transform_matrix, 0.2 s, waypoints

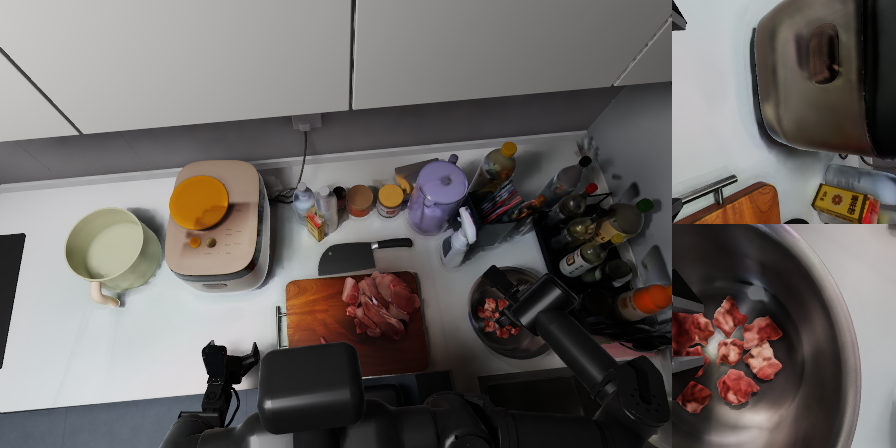R 245 -521 94, 0 0 -100, 59 -81 0, 33. L 256 229 110, 81 -12 -57, -15 -99 -1, 107. Camera 65 -45 1342, 38 -3 -93, -10 -99 -1
right matrix: 0.805 0.593 0.003 0.245 0.593 -0.805 0.003 -0.521 0.004 -0.001 -1.000 0.094; gripper: 0.033
left matrix: 0.564 -0.149 0.812 0.256 -0.094 -0.989 -0.116 0.229 0.820 -0.011 -0.572 0.110; gripper: 0.107

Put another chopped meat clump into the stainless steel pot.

right matrix: 0.775 0.632 0.001 0.244 0.632 -0.775 0.001 -0.531 0.002 0.000 -1.000 0.064; gripper: 0.031
